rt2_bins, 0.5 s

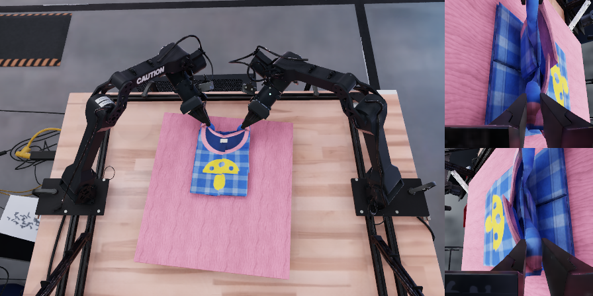R 188 -49 148, -60 62 -51, 60 -8 -79, 12. L 198 67 149, -68 -53 -51, -62 4 79, 11. Camera -286 -9 1043, 41 3 -91, 1 -100 -3

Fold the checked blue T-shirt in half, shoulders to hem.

0 127 128 129 128 128 128 160 129 128 128 127 129 127 161
